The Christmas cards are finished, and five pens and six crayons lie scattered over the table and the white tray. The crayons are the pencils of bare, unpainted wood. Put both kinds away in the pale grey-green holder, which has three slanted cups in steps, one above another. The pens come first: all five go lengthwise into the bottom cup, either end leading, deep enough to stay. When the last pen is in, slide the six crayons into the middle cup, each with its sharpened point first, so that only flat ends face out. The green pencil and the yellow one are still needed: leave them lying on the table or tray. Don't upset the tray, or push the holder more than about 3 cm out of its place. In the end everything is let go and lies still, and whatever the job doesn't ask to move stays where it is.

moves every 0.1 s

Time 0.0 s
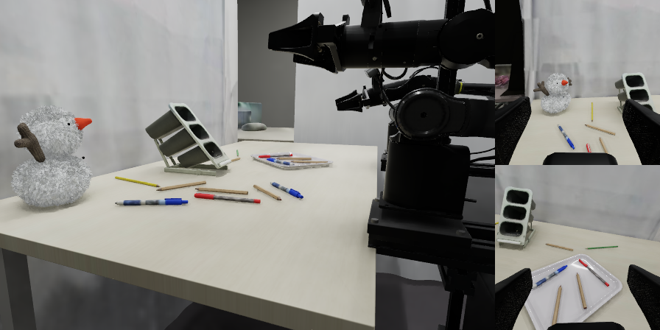C511 R574501505406522528525485596100 L516480376411494545545503589100

L496503500499499497494
L491505501499498493494
L482512502498497486488
L475513502498495482488
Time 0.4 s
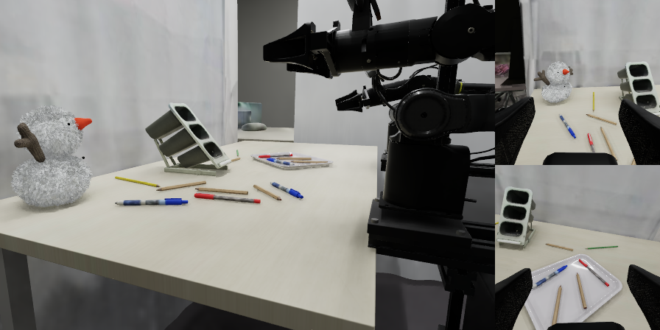C511 R574501505406522528525485596100 L512485377410506543544502590089

L471513503500495480488
L469514504501494479488
L467516506501494479488
L466518506501494479488
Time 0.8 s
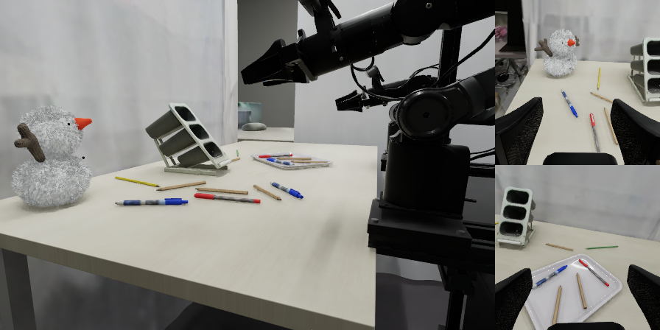C511 R574501505406522528525485596100 L503492379413531538538496592072

L464520508501494480488
L463521509501494481488
L473514507501496487488
L472514507501495488488
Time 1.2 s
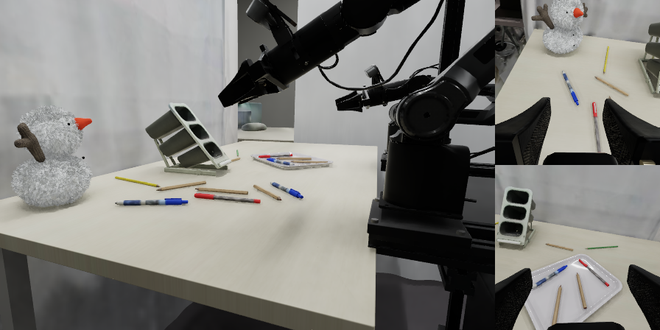C511 R574501505406522528525485596100 L493500381420550533533491594054

L470518507501495486488
L471518507500494487488
L470521508500493486488
L470526509499492485488
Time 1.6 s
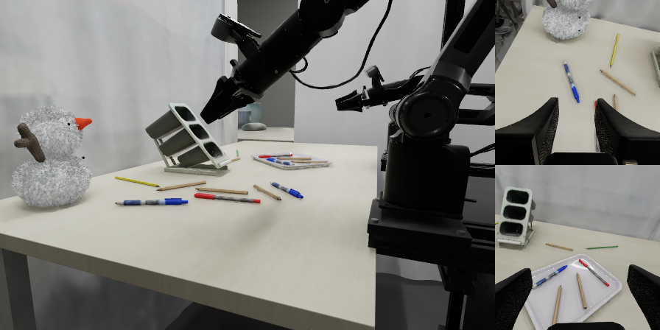C511 R574501505406522528525485596100 L484507384428563529526486596037

L472523509498493486491
L473524509496492487500
L481517506496493492500
L479521507495492491500
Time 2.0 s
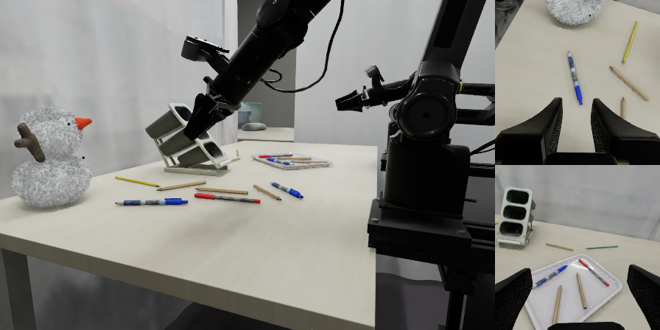C511 R574501505406522528525485596100 L476514387435573521517488598031

L478521508496492491500
L475526511495490490500
L477528511495490490500
L479527510495490491500
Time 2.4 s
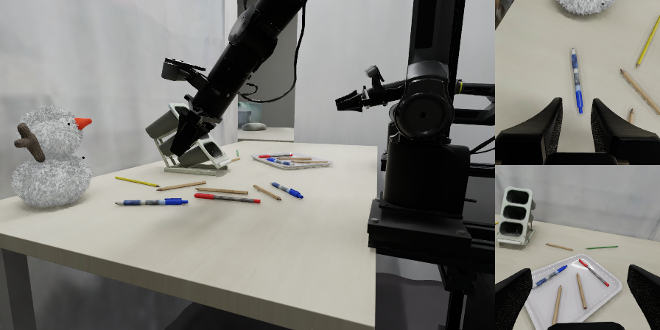C511 R574501505406522528525485596100 L469523391442581511506491599031

L485520507496492493500
L490517505497494495500
L492516505497494496500
L493515504497495497500
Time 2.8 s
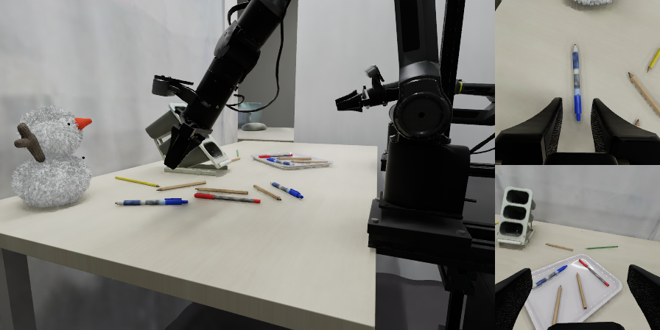C511 R574501505406522528525485596100 L466528393446584504500495600031

L494513504497496497500
L495511503498497498500
L496510502498497498500
L496509502498497498500
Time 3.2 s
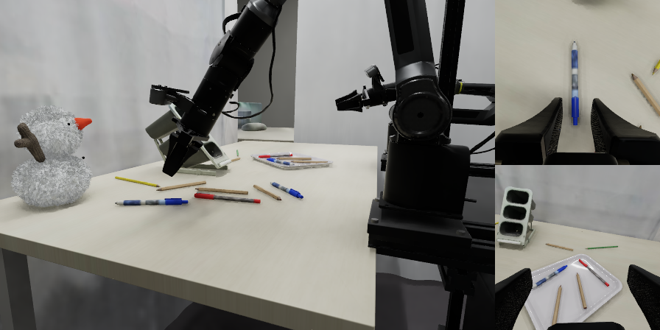C511 R574501505406522528525485596100 L464532394448585501497496600031

L495509502498497499500
L496508502498497499500
L497505502
L498503501
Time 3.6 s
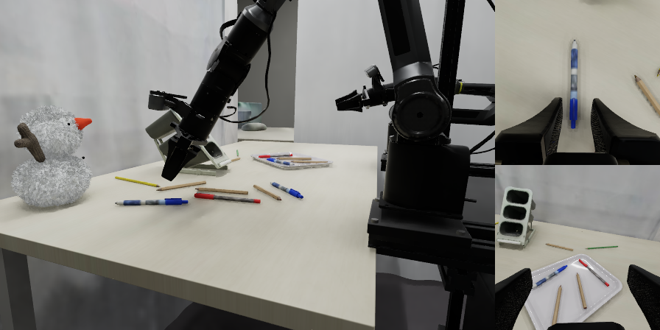C511 R574501505406522528525485596100 L463534395449586499494497600031

L498501500
hold
hold
hold
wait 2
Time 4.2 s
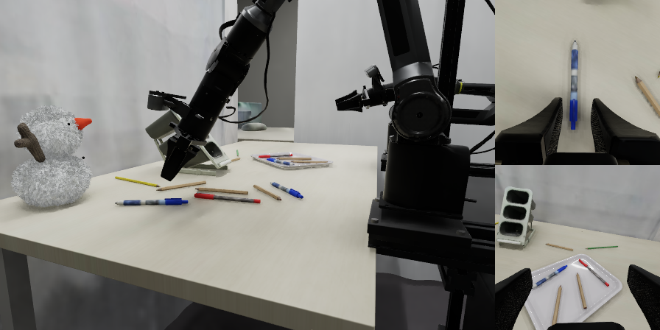C511 R574501505406522528525485596100 L463534395449586499494498600031

hold
hold
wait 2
L502511500
L503521499499500499500
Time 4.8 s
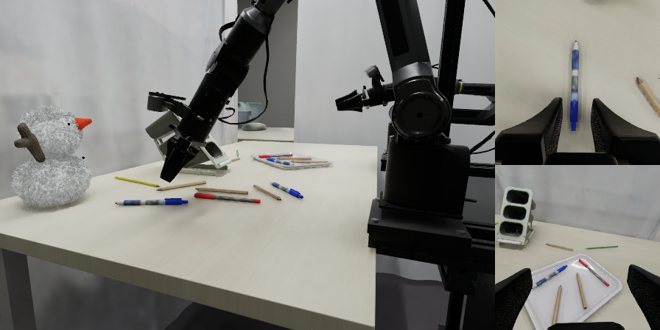C511 R574501505406522528525485596100 L463536394449586497493499600031

L505529499
L506533499
L505529501
L504524503
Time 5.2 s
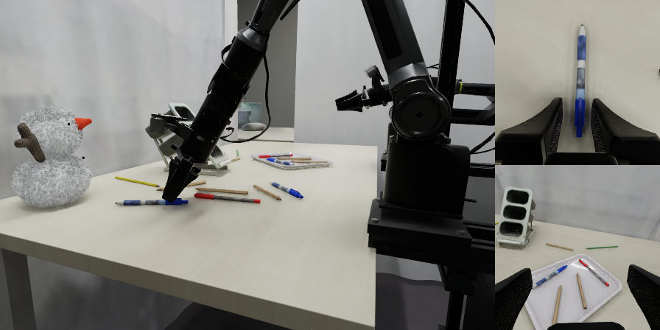C511 R574501505406522528525485596100 L464545393449586495492501600031

L503517503
L504513502
L504509502501501498494
L505506501500501498494
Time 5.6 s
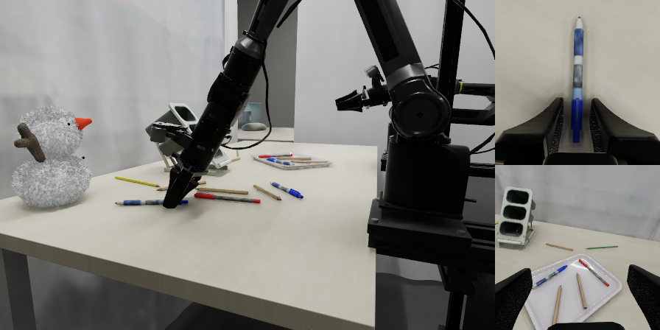C511 R574501505406522528525485596100 L463548394449586496493500600028

L505504501500501498488
L504504500501500498488
L504504500501500498488
L504504500501500498490
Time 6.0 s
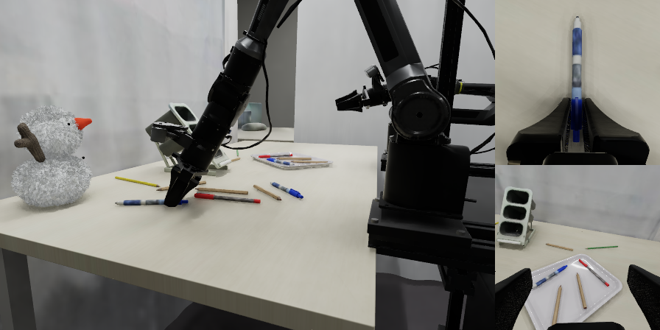C511 R574501505406522528525485596100 L464548394449586497494500600013

L504504499500500499492
L504504499501500499494
L504504499501500498495
L505504500500500498495
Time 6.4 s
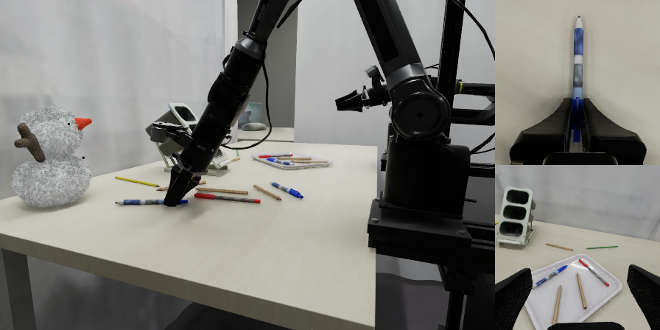C511 R574501505406522528525485596100 L463548394449586497493500600011

L505497501500501498504
L505489501
L513483512501502498500
L518478523502503498500
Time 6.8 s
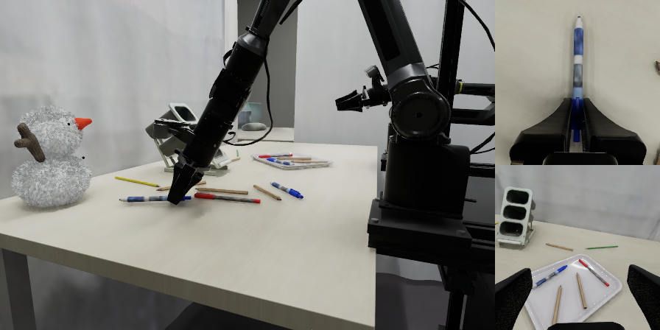C511 R574501505406522528525485596100 L466546396450587497495500600011

L519478528502503499500
L522479530502504498500
L523480531502504498500
L522481530502504498500
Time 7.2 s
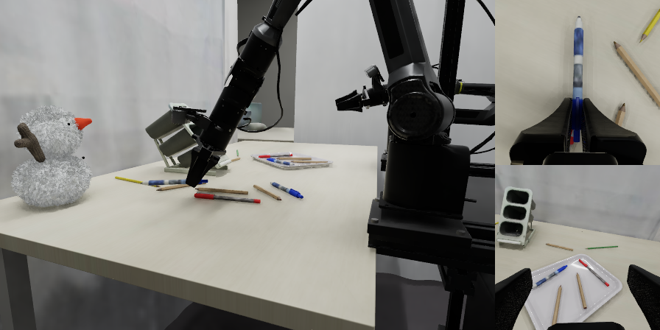C511 R574501505406522528525485596100 L473540406452588501500499600011

L523481531502504497500
L525480531502504496500
L523481529502504496500
L524480529502504495500
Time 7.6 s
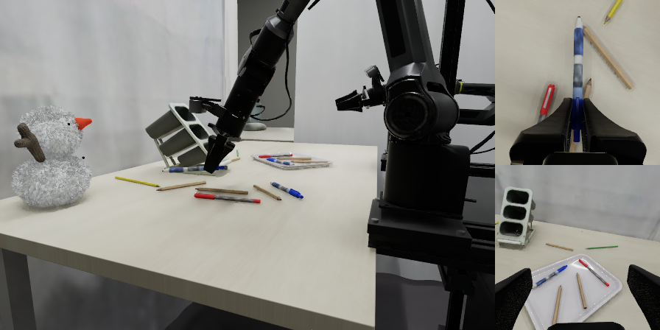C511 R574501505406522528525485596100 L481535416456590504504498600011

L524479530502504495500
L524479529502505495500
L525479531503505493500
L525479532503505492500
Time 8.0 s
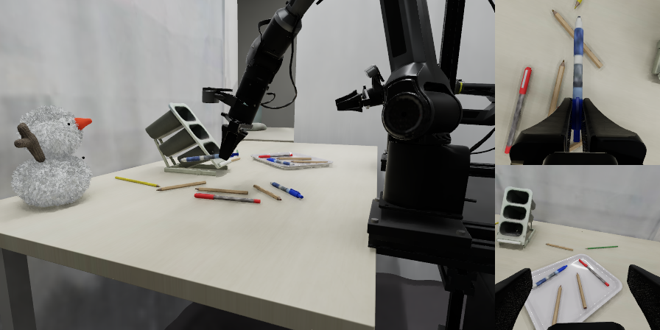C511 R574501505406522528525485596100 L488529426461592507509497600011

L523480530503505492500
L523482532504505491500
L523483534504506491500
L522485534504506491500
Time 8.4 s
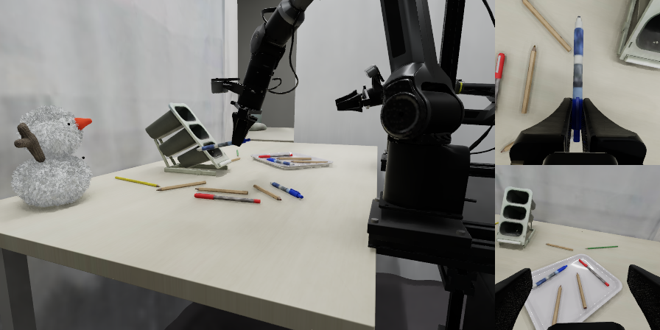C511 R574501505406522528525485596100 L495523436470595512514492599011

L522489535503507490500
L520492533503506490500
L517494531503506491500
L514495525503505492500
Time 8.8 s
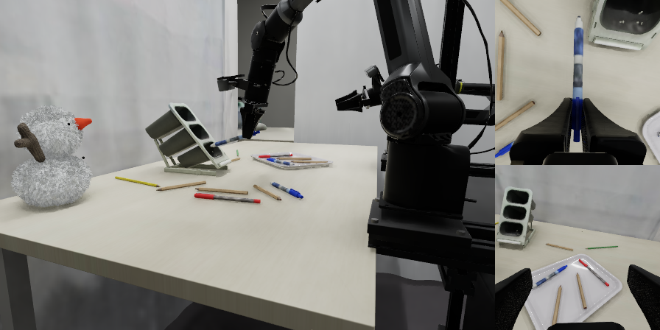C511 R574501505406522528525485596100 L501521446480597515519489598011

L510497521503505493500
L507499518502504494500
L505500516502503495500
L504500514502503496500
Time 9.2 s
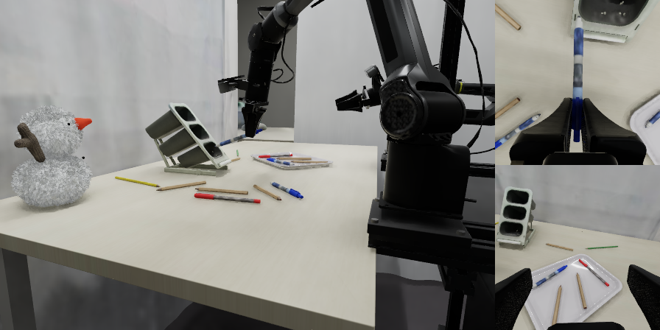C511 R574501505406522528525485596100 L502520452486597517521486597011

L504499512502503497500
L503499511502503497500
L503499511502503497500
L503500511502503497500
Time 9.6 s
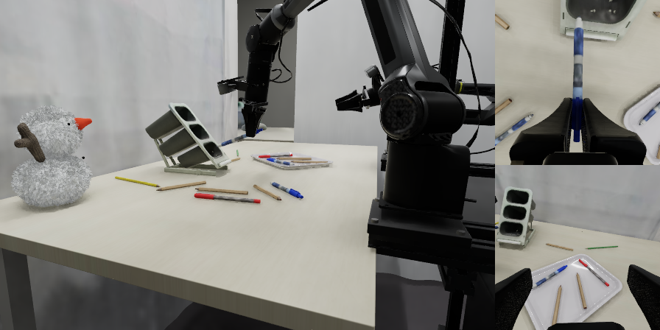C511 R574501505406522528525485596100 L503521455488598518523485596011

L503500508502502498500
L503499505
L503499503
L502498503
L502498503
L502499503
L503499503
L502499502
L502499502
L502499502
L502499502
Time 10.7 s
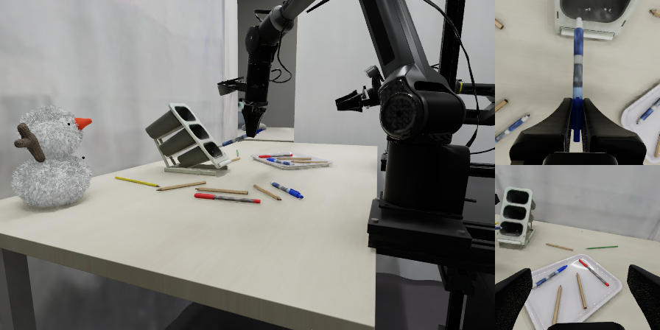C511 R574501505406522528525485596100 L503521456489598519523484596011

L502499502
L502499502
hold
hold
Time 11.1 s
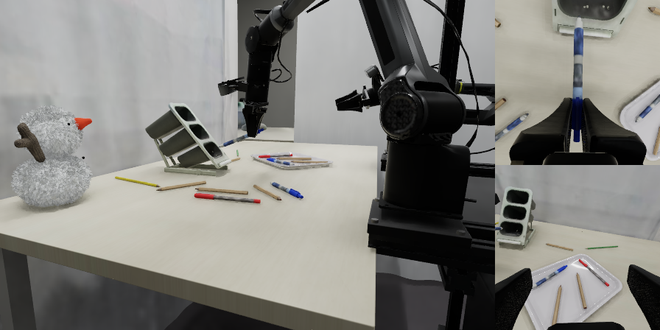C511 R574501505406522528525485596100 L504521457490598519524483596011

hold
L492504504
L485508507502500499500
L474514510
L466518509
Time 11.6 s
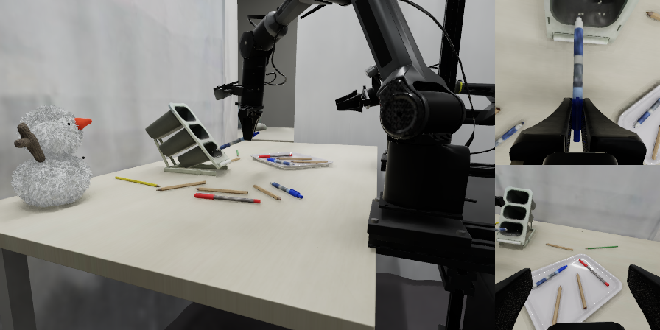C511 R574501505406522528525485596100 L500524459491597521524482595011

L473513506
L475512505
L477510505
L478510505
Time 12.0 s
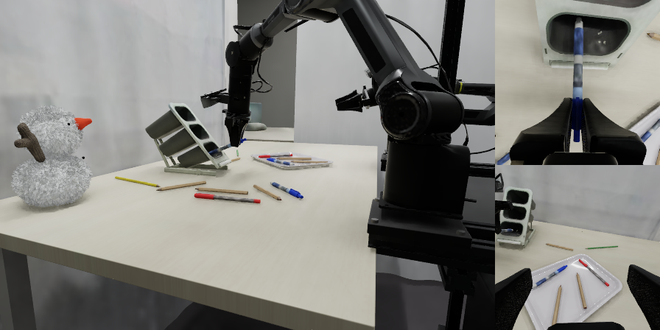C511 R574501505406522528525485596100 L492528462491597522524481595011

L481509503
L484508501
L486506501
L488504501
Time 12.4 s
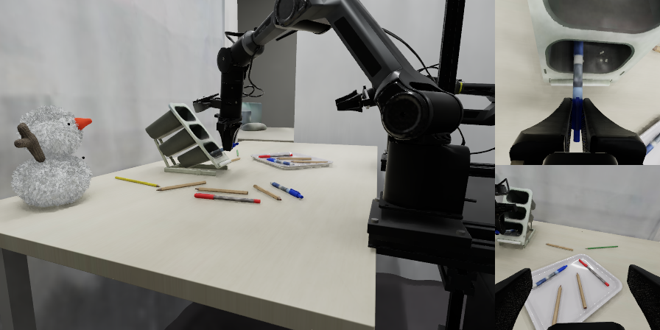C511 R574501505406522528525485596100 L487531464491597521524481595011

L489503501
L490503500
L490504500
L491504500
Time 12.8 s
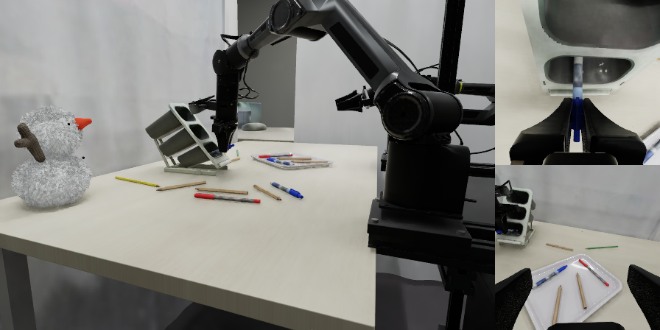C511 R574501505406522528525485596100 L484532465491597521524481595011

L493503499
L496501498500499500514
L497500498500499500514
L498500498500499500510
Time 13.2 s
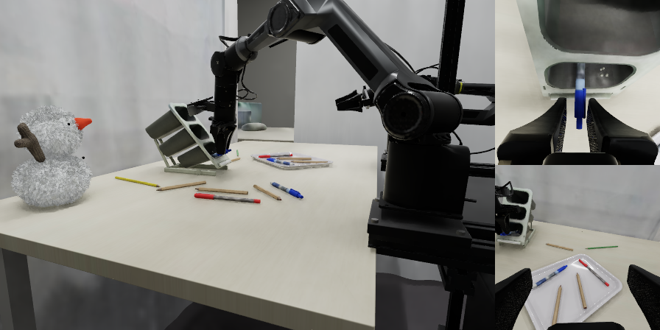C511 R574501505406522528525485596100 L483533465491597521524481595023

L498499498
L498500498
L498500498
L498499498
L498499498
L498500498
L498499498
L498500498
L498500498
L498499498
L498499498
L498500498
L498499498
L498500498
L498500498
L498499498
L498499498
L499492491501500502500
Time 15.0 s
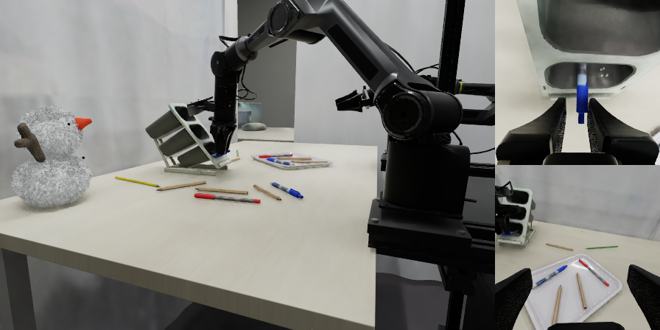C511 R574501505406522528525485596100 L483533465492597521524482595024

L499485485503500503500
L496482473506501507500
L491480466510502511500
L490484469510502512500
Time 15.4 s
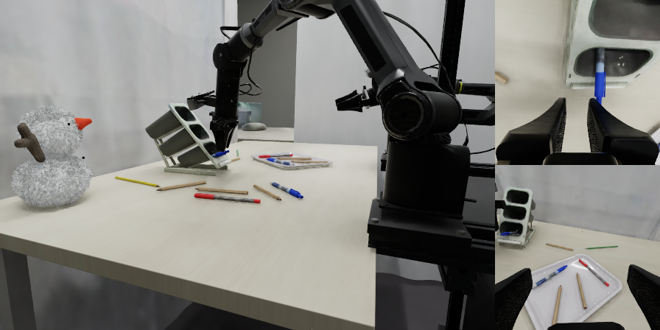C511 R574501505406522528525485596100 L484529455487596526527479594024

L492490467510502513507
L496494465510502514507
L498496464510502514500
L499499463509502515500
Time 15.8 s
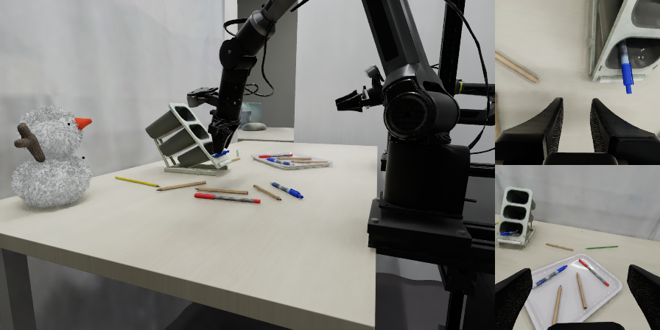C511 R574501505406522528525485596100 L484528443477591535533474591030

L502501462508501516500
L504502463507500516500
L506503463505498517500
L508504463503497517500
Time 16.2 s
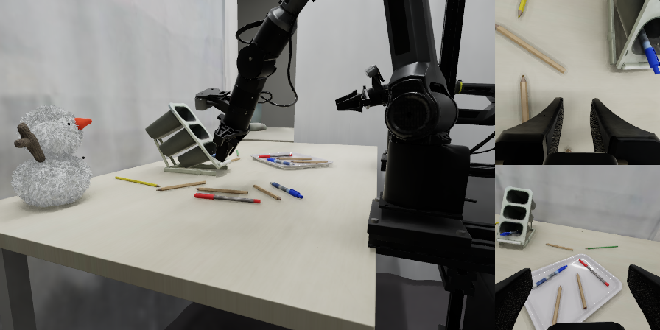C511 R574501505406522528525485596100 L487531430464584540538473589030

L510504462502496517500
L513503463500495517500
L514502463498494518500
L514501463497493517500
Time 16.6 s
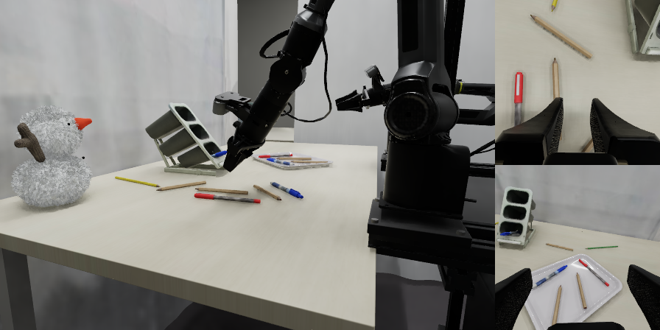C511 R574501505406522528525485596100 L493534417450578538537480591030

L514500464496493516500
L514498468495494515500
L512497471496494513500
L509497475496494511500
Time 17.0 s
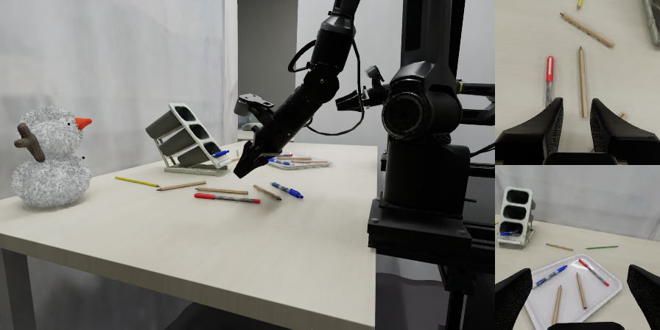C511 R574501505406522528525485596100 L498535407438572531534490593030

L504496484498496508500
L502496487498497507500
L501497487498497507500
L502499487498497507500
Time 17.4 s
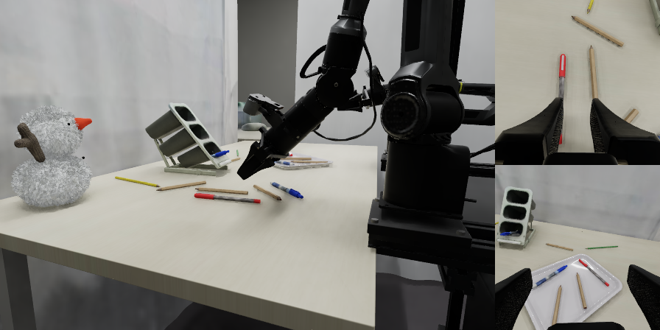C511 R574501505406522528525485596100 L499534403432568527532494594030

L502500487498498506500
L502501488498498505500
L502501488498497504500
L502501489499497504500
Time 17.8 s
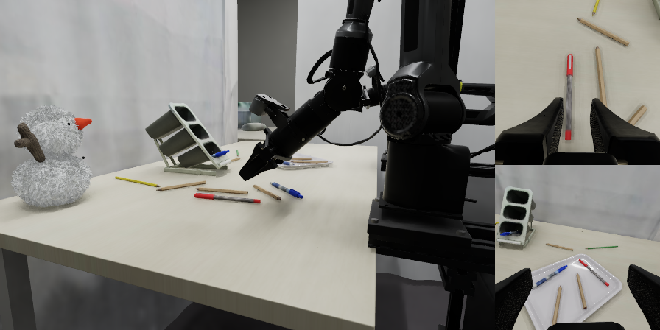C511 R574501505406522528525485596100 L500534401429565525532498595030

L502502489499497504500
L501501491499498503500
L500500494
L499500496
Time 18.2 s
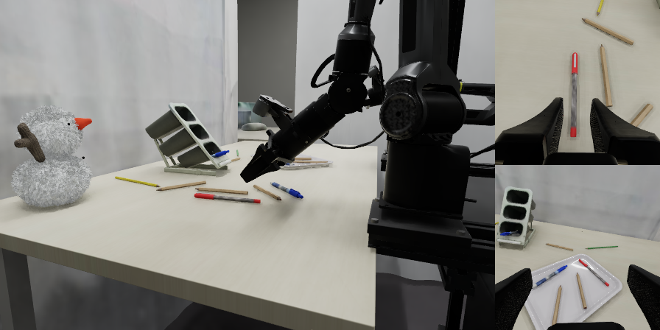C511 R574501505406522528525485596100 L501535399427564524531500595030

L499500496
L499500496
L499500496
L499500496
L499500496
L499500497
hold
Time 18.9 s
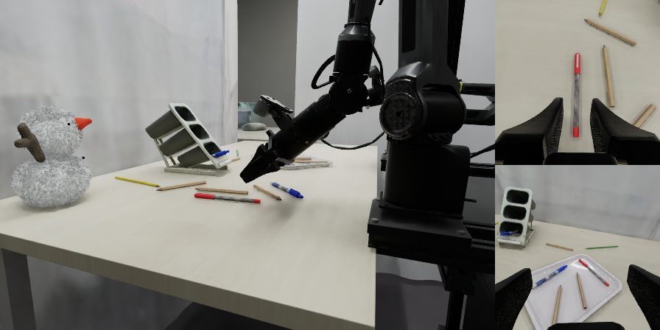C511 R574501505406522528525485596100 L501535398426564523530500595030

hold
hold
hold
L498508501
L495517501
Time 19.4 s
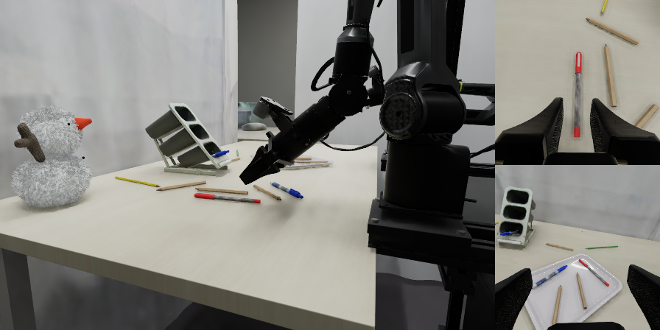C511 R574501505406522528525485596100 L500537398426564522529501596030

L494523503
L493524504
L495520505
L495516506
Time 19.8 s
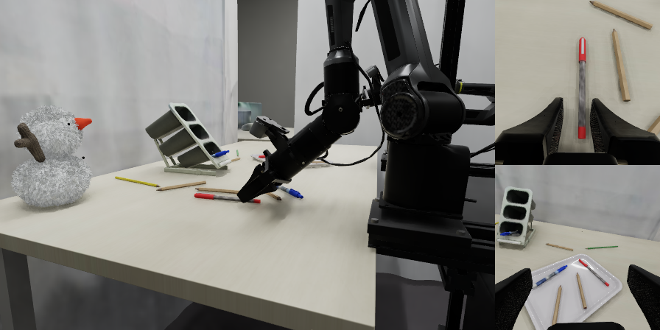C511 R574501505406522528525485596100 L499545397427565521530502595030

L496510507
L497507506
L497503505502500501494
L498501505502500501494
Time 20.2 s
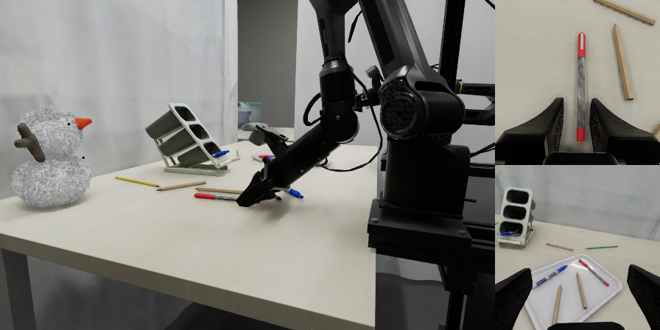C511 R574501505406522528525485596100 L499547398426564522529501596027

L498500505501501501488
L499500504501501500488
L499500504501501500488
L499500504501501500491
